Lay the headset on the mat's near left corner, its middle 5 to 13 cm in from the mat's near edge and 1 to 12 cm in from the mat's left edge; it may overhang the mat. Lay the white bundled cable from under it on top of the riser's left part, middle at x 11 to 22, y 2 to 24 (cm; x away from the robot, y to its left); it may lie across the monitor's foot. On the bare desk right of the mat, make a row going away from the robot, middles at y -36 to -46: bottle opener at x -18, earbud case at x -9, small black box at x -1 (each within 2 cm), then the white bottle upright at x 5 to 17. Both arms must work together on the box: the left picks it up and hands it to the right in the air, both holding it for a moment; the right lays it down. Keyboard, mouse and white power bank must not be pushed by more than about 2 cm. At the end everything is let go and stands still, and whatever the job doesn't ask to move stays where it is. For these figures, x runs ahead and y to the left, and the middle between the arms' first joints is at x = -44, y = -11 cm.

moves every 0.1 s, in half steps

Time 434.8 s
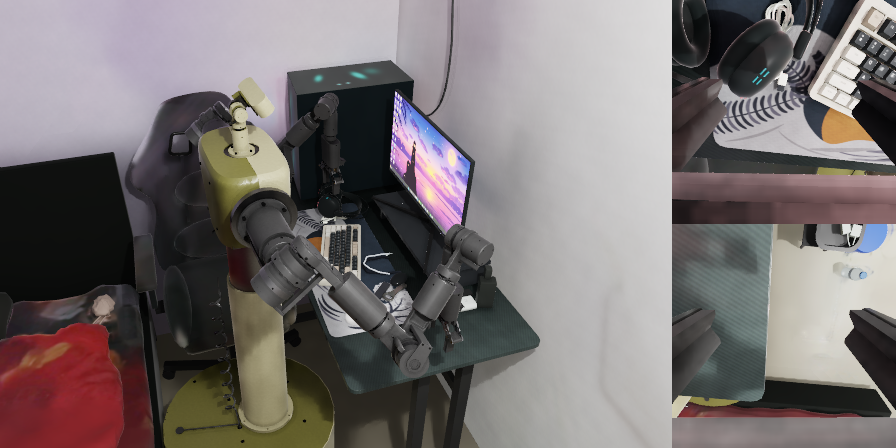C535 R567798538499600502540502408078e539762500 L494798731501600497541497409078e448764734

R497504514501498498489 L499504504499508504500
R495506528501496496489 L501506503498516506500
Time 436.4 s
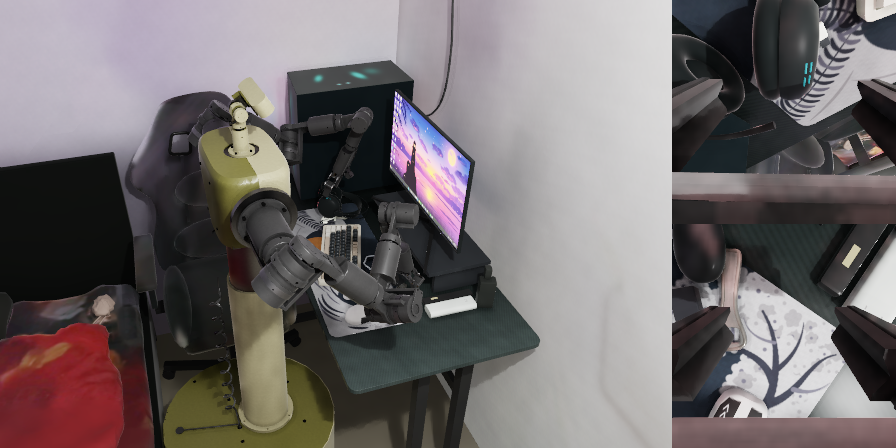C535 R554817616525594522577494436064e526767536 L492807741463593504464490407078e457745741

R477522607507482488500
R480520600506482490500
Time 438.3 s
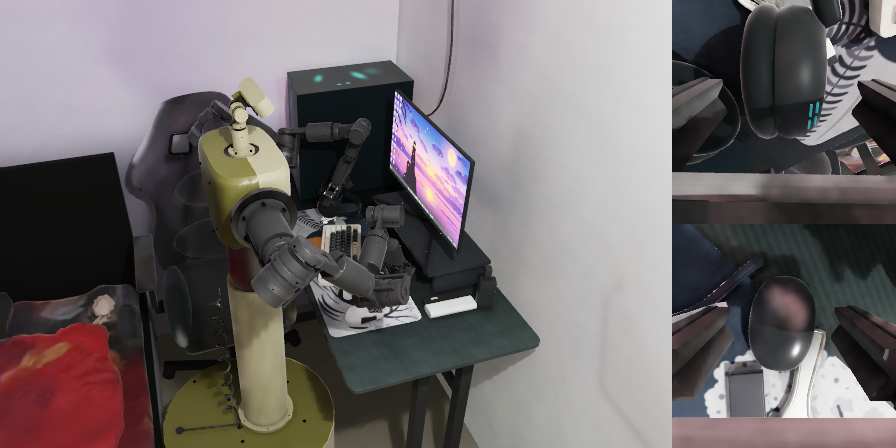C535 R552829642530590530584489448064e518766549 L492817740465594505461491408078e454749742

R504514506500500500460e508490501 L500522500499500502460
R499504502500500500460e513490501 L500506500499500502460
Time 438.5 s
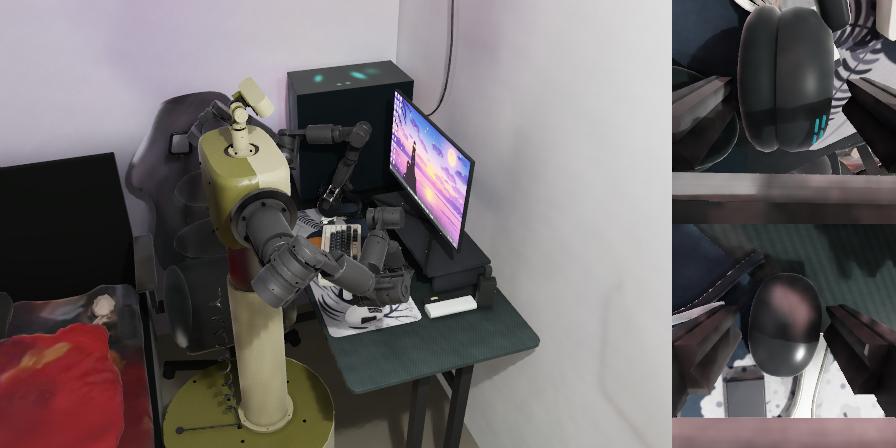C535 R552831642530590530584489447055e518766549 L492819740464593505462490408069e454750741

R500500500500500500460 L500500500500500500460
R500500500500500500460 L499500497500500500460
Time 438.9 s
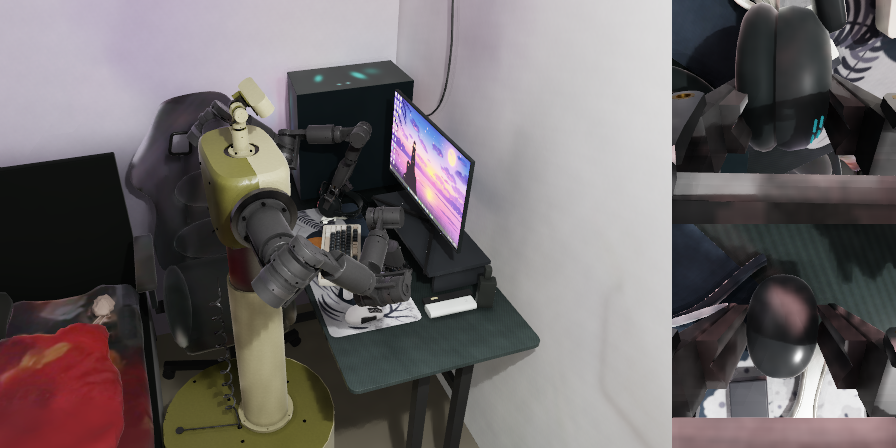C535 R551831643530590530585489448044e519765549 L492819740464593505461490408037e455750741

L500502500500498500464
hold
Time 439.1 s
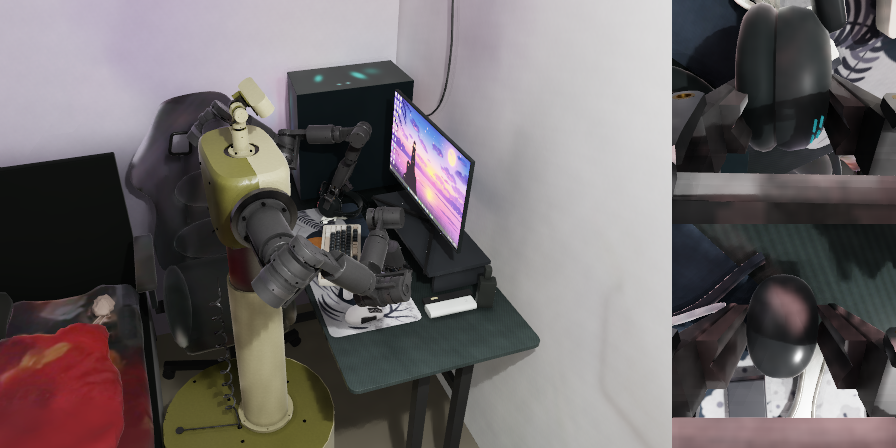C535 R551831642530590530585489448044e519765549 L492819740464593506461490408037e454750741

hold
R500488500 L494486498
R500474500 L487472495
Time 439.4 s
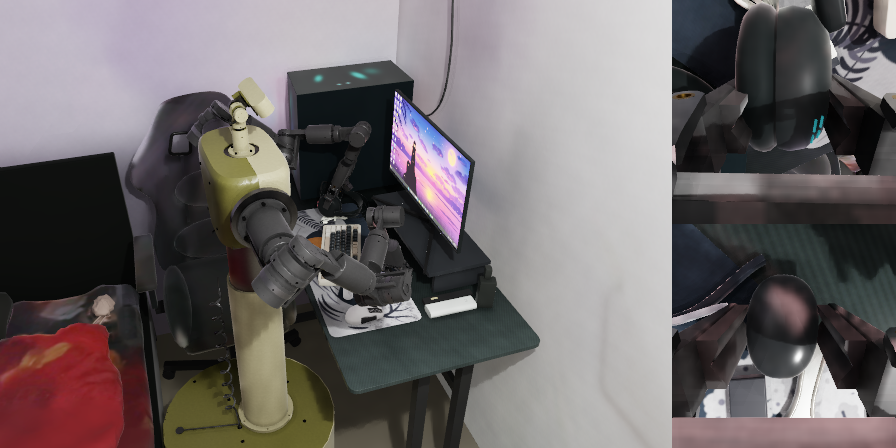C535 R551829642530590530585489448044e520765549 L491818739464593506462491408037e454750741

R499456487500496500490 L475462488
R498442473500492500490 L468458483
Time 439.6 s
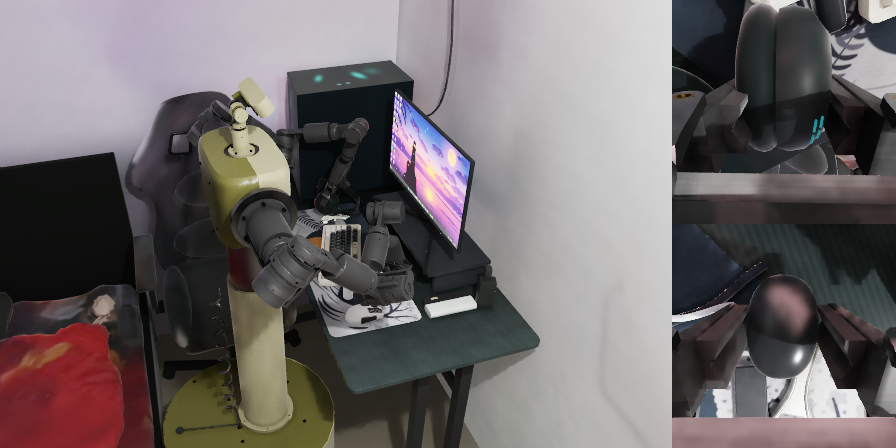C535 R551824641529590531586490450044e522764547 L488814738464593506462491408037e453751742

R498460441500476500490 L460472471499482502490
R494486412500462500490 L456486463499462502490
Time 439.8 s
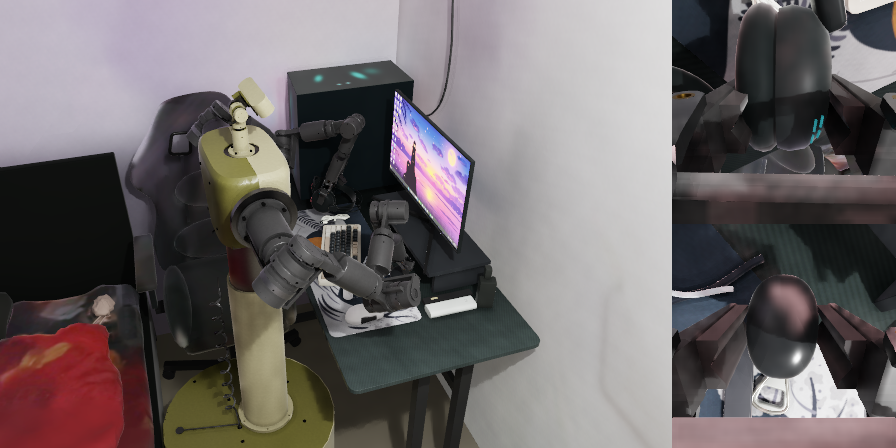C535 R550819634526590535591489460044e526765539 L485811735464593502472491404037e451753743

R492498396499458502490 L450496452499456502490
R494504386499456502490 L447500444499454502490
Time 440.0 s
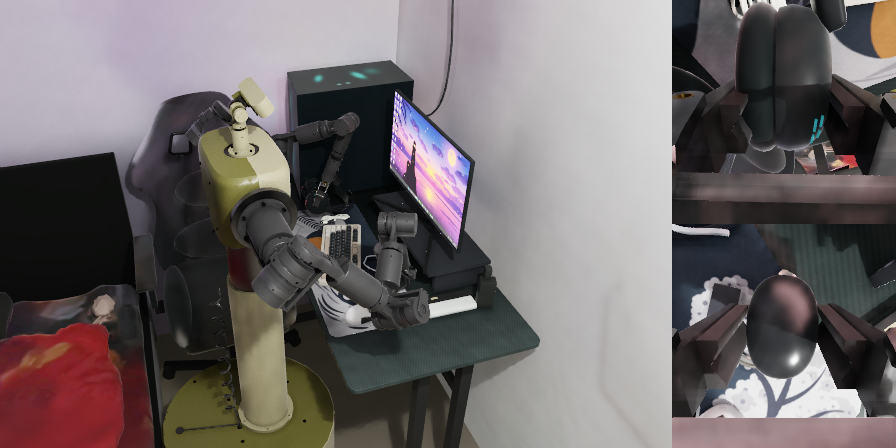C535 R550820622519590538597490477044e531766525 L479810729464593496490492401037e448757742

R495508382500458500490 L463502464497464501490e467518513
R495506384498458499490 L483502484498474499490e473496524
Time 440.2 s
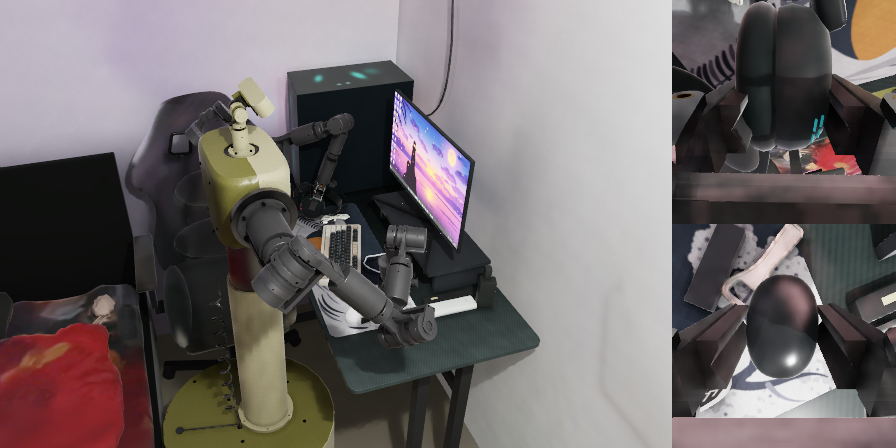C535 R549820610513590541599489494044e534766510 L476811725465593490503491400037e444759743

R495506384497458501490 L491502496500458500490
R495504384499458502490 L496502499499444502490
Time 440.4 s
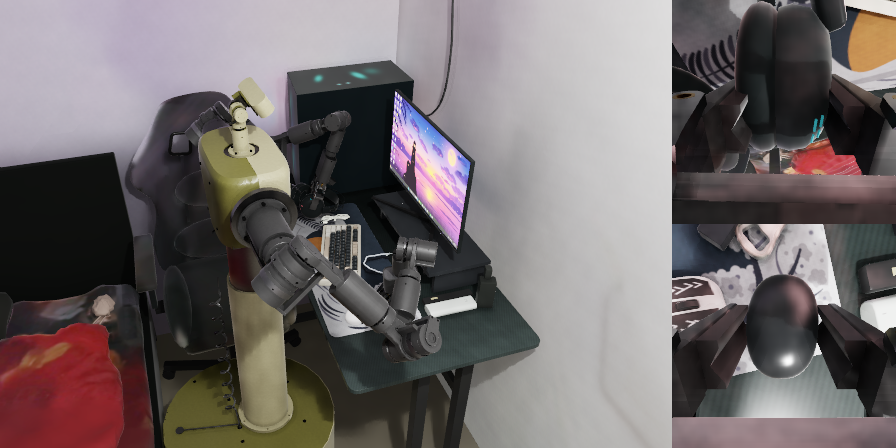C535 R548820598505591542599489511044e535763497 L476810725468594485522492403037e442759744

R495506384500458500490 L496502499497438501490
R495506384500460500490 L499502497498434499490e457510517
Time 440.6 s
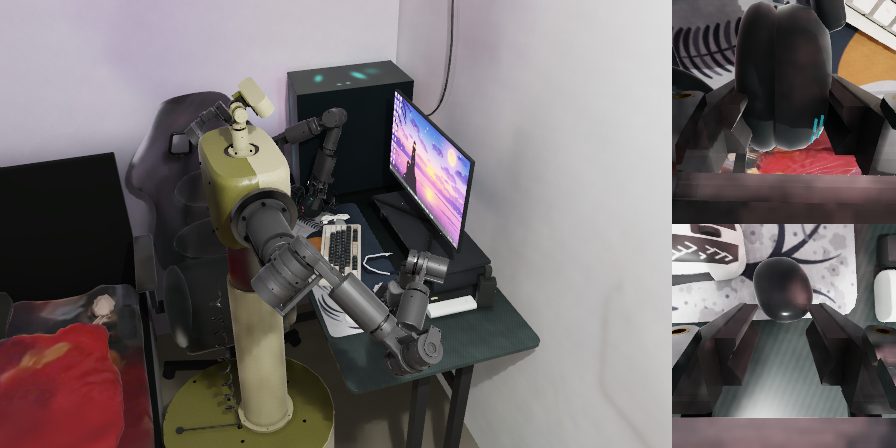C535 R547821587498590543595489528023e535759484 L476811725473593477546491412037e438761745

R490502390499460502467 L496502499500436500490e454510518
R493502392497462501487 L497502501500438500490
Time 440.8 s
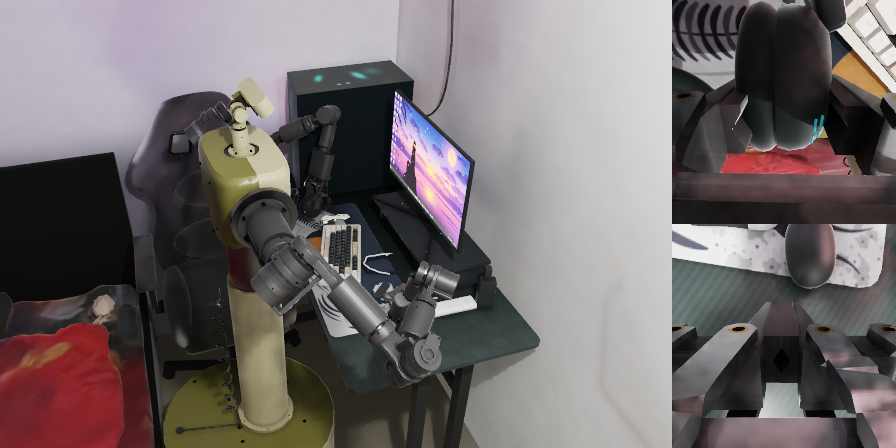C535 R546821578493590542591489539000e534756475 L476811725478594472562491422037e435762747

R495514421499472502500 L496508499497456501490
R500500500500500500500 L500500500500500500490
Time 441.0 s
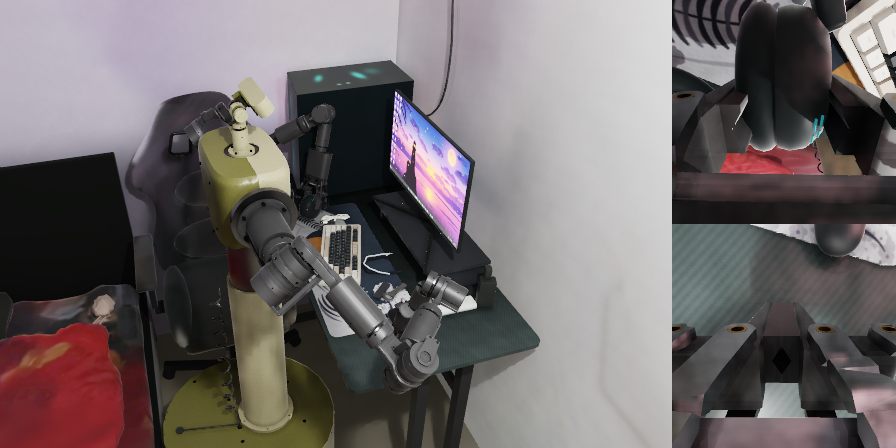C535 R546822569488591541587490548000e532753469 L476812725483593469574491433037e431764746

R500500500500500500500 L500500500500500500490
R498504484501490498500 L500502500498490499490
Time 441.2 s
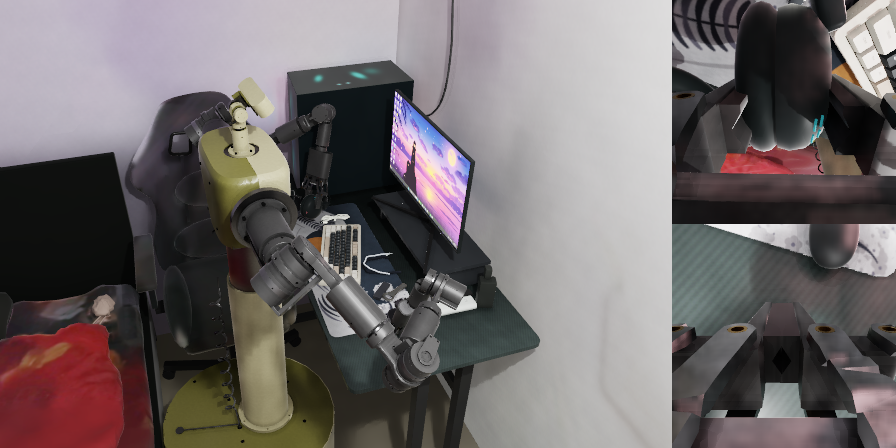C535 R546822570488590541586488550000e533753469 L476811725484594469575491434037e431764746

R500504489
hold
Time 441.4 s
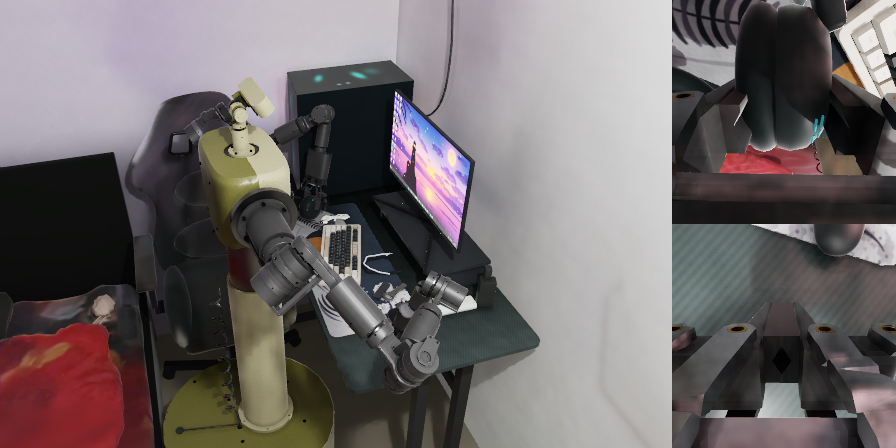C535 R546822569488591541586489550000e532753468 L476812725484593468576491435037e430765746

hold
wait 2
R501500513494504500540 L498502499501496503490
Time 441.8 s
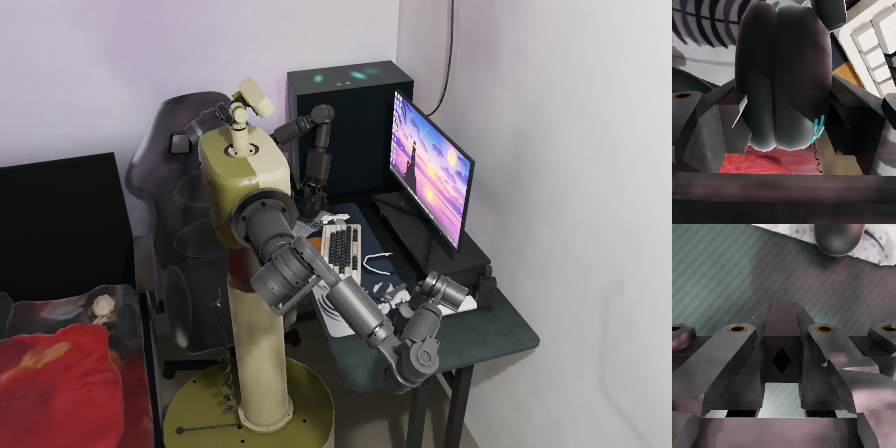C535 R546822569488591540586490549003e533753470 L476812725484593468576491435037e430765746

R500500528487506499540 L496506499501490503490
R502498559474512496540 L496528499500494500490
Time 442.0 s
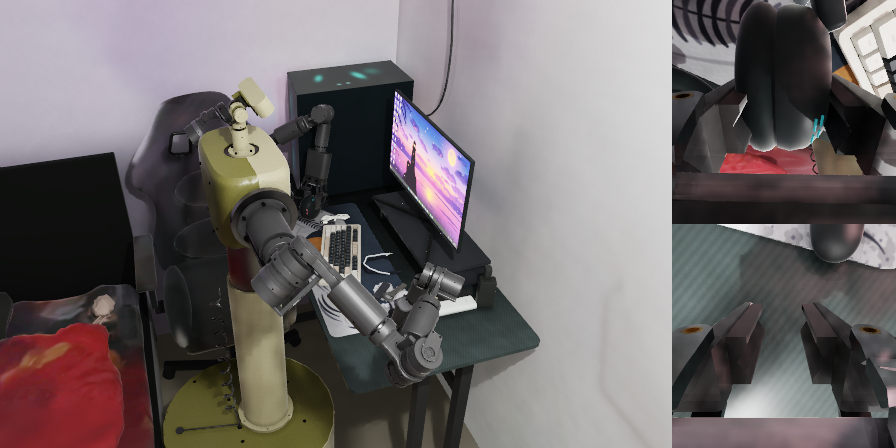C535 R546823573490594533588493546032e536754479 L476813725485593468578491438037e430765746

R504496588462520493540 L498548499
R498494603460518493526 L498542499
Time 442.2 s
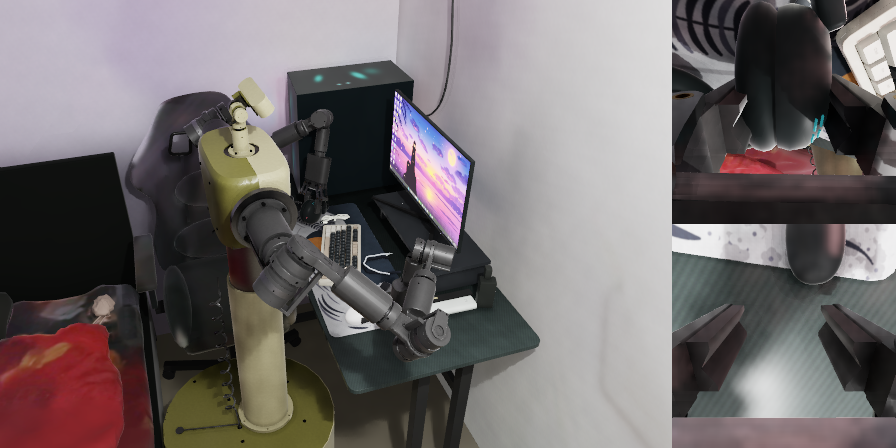C535 R546822583494598519592498539055e541755499 L476818725485593468577490437037e428767745

R499494601460518493516 L500528500
R498494575473512493500 L500514500499498502540
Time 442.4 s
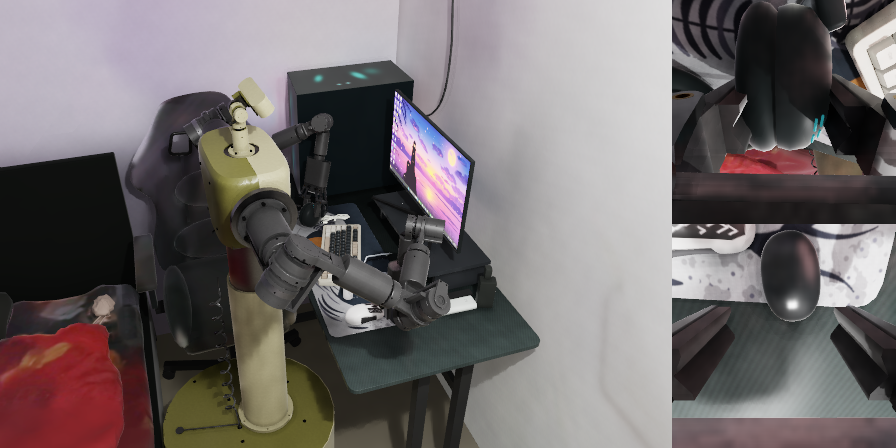C535 R547822592498600506594500533064e542753519 L475820725485593467578491438038e427768745

R496494548484506496500 L498504499499498502540
R500498522492504499500 L500502500500498500537
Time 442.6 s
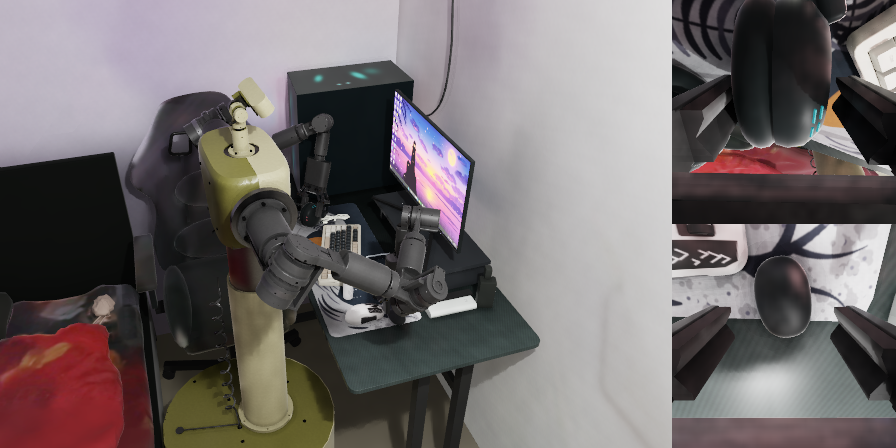C535 R546822596499600501595501531064e541752527 L475820725484593467578491438066e427768745

R500500504 L500502500500500500518
R500498500
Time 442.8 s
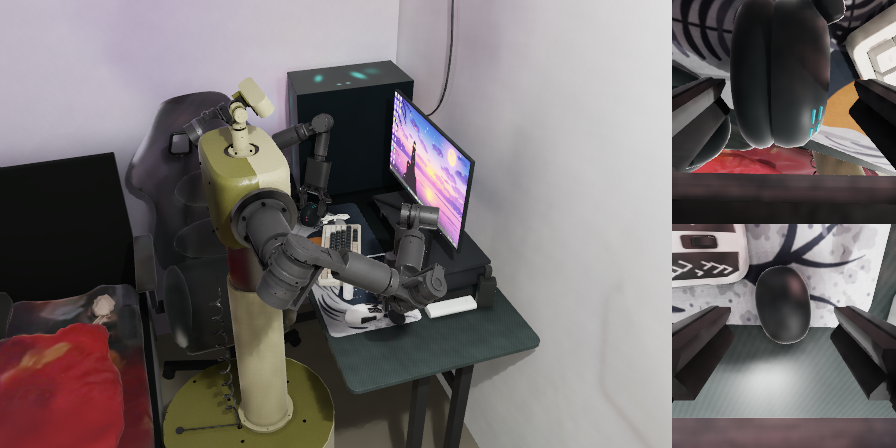C535 R546822597499600501595501531064e541751529 L476820725485593467578491438076e427768745

hold
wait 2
R500502500500494500500
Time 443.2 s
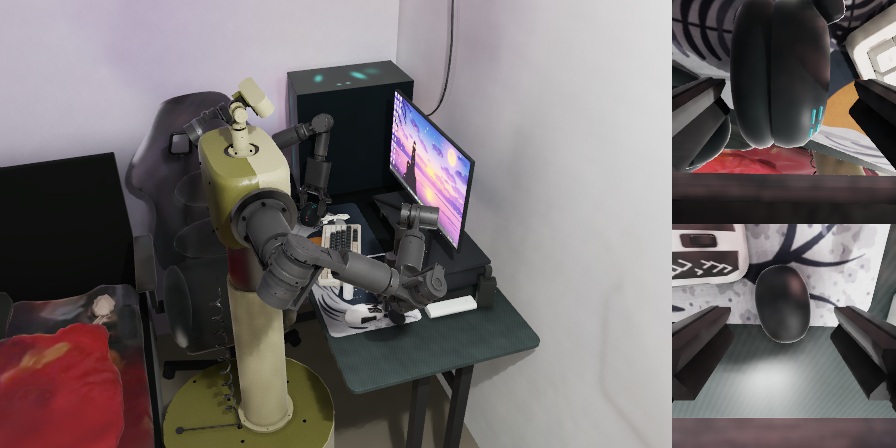C535 R546822596499600501595501532064e541751529 L476820725485593467578491438076e427768745

R499506502500486500500
R499508502500480500500
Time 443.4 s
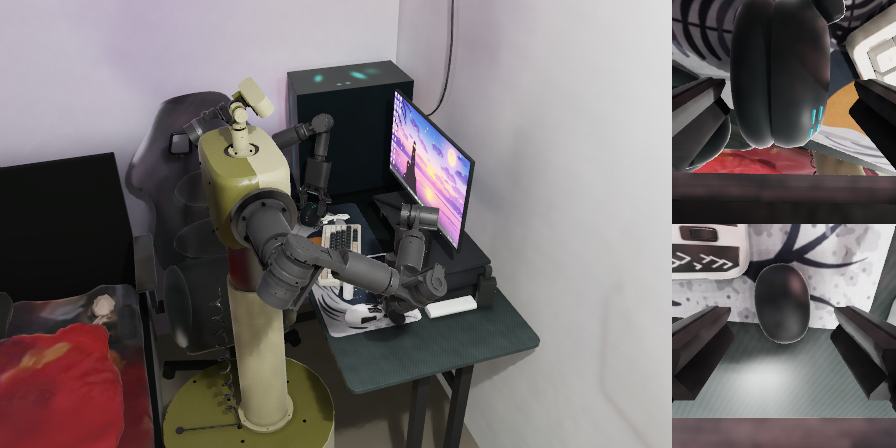C535 R546822596499600501593501536064e541751529 L476820725485593467578491438076e427768745

R500510500500476500500
R500514500500480500500
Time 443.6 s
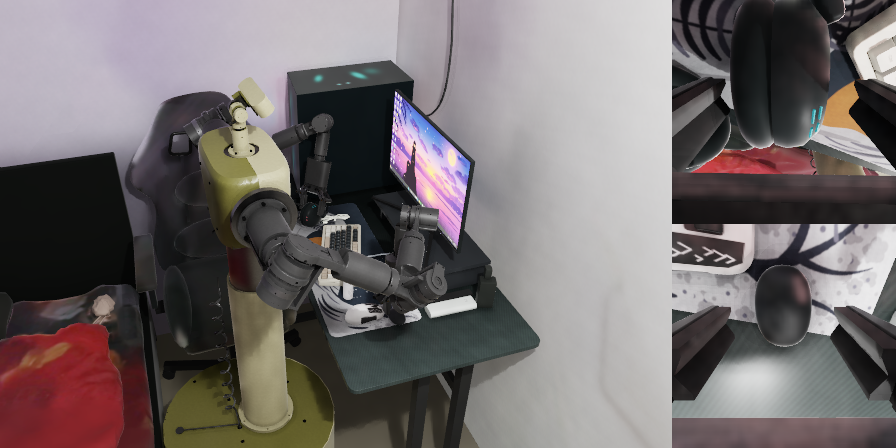C535 R546823597499600501589501546064e541751528 L476820725485593467578491438076e427768745

R499518502500486500500
R500528500500494500500
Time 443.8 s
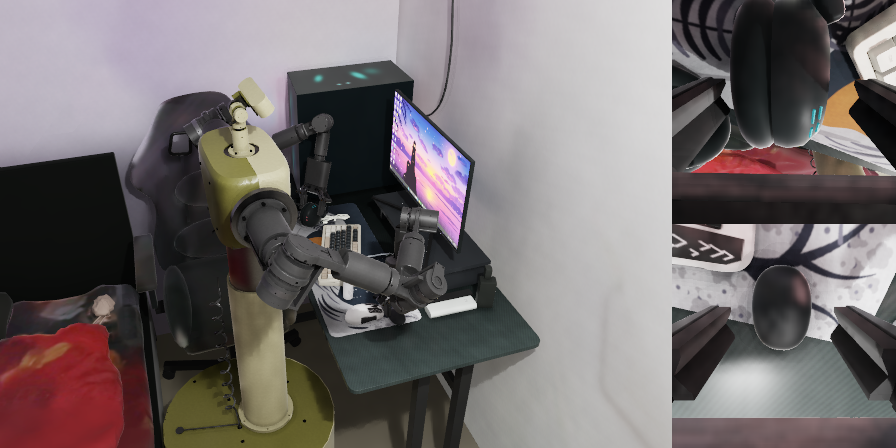C535 R546826597499600501587501550064e541752528 L476820725485593467578491438076e427768745

R500538500
R500534500
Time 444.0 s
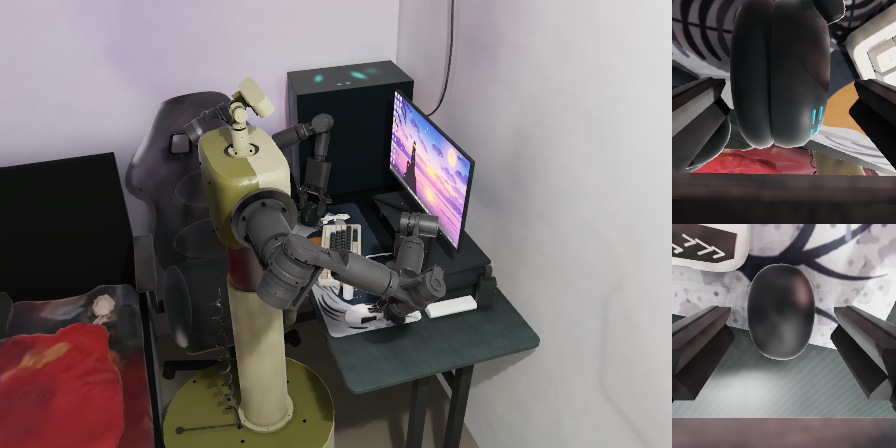C535 R547830597499600500587501550064e540753528 L476820725485593467578491438076e427768745

R500526500
R500514500500500500460
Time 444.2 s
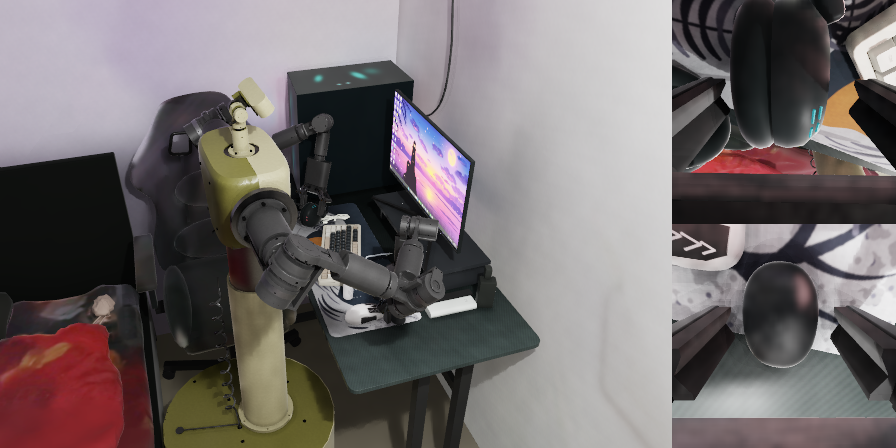C535 R547832597499600500587501550064e540754527 L476820725485593467578491438076e427768745

R500504500500500500460
R500500500500500500460
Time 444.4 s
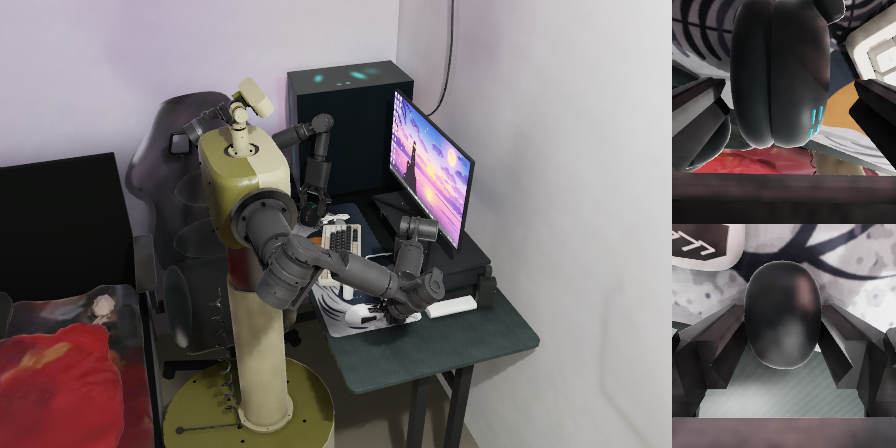C535 R547832597499600500587501550044e540754527 L476820725485593467578491438076e427768745

R500500500500500500460
R500500500500500500460
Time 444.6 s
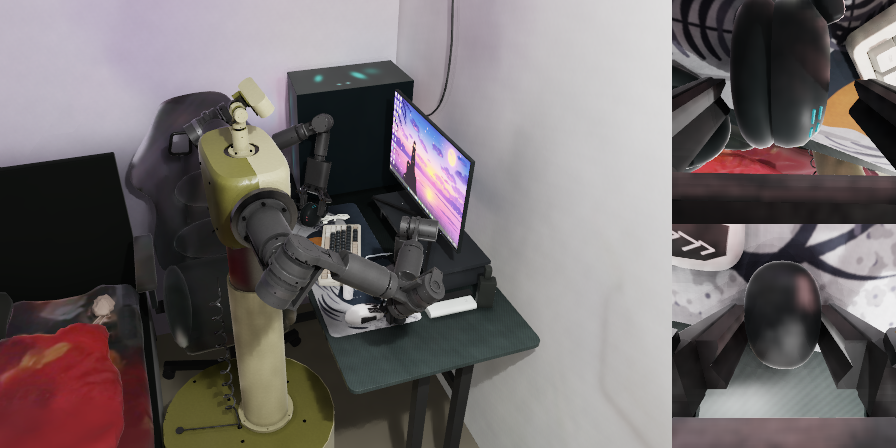C535 R547832597499600500587501550044e540754527 L476820725485593467578491438076e427768745

R500500500500500500460
R500486500
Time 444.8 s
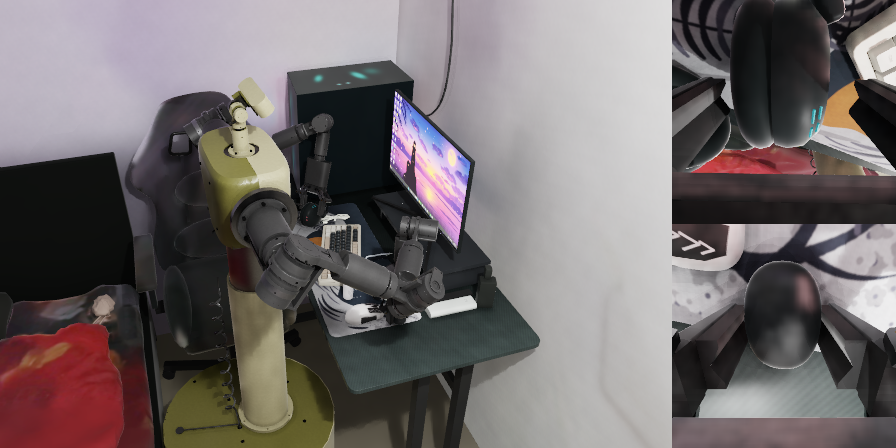C535 R547832596499600500587501550044e540754528 L476820725485593467578491438076e427768745

R500472500
R500456483
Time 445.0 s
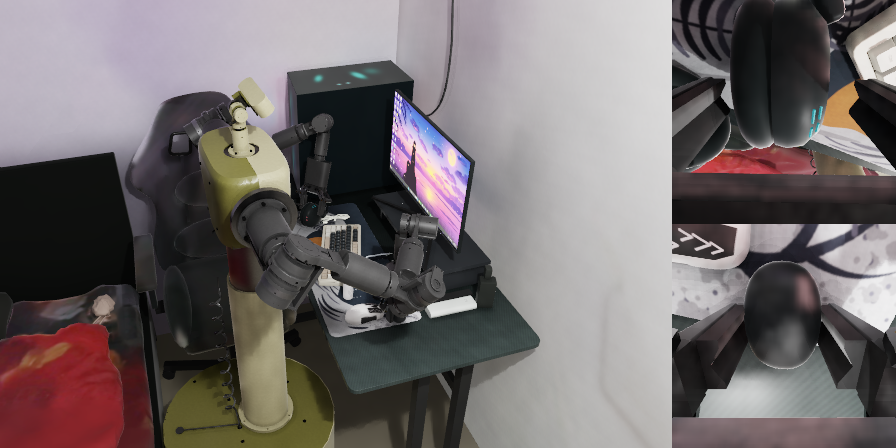C535 R546829596499600500587501550044e541753527 L476820725485593467578491438076e427768745

R502444468500502500490
R502464434500508500490
